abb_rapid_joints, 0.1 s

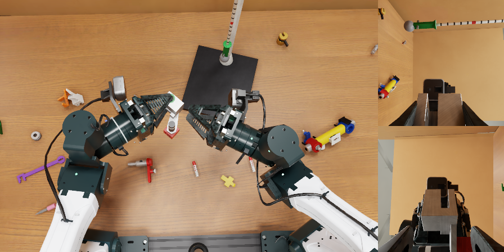R joints 34 70 30 46 -30 94, 270 25 305, 46 89 9, 3 9 -100, 52. L joints -9 59 35 19 49 -81, 296 79 313, 54 -84 -5, -4 -8 100, 35. Camera 34 43 928, 32 -1 -95, -3 -100 0
T_ROB_R: MoveAbsJ [33.7,70.3,30.1,45.9,-30.1,94.0], vmax, fine, tool0;
T_ROB_R: g_MoveTo 51.9;
T_ROB_L: MoveAbsJ [-8.7,58.8,35.2,18.8,48.8,-81.4], vmax, fine, tool0;
T_ROB_L: g_MoveTo 34.9;

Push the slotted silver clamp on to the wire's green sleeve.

T_ROB_R: MoveAbsJ [34.6,71.7,32.4,44.5,-29.2,93.4], vmax, fine, tool0;
T_ROB_R: g_MoveTo 50.9;
T_ROB_L: g_MoveTo 0.0;
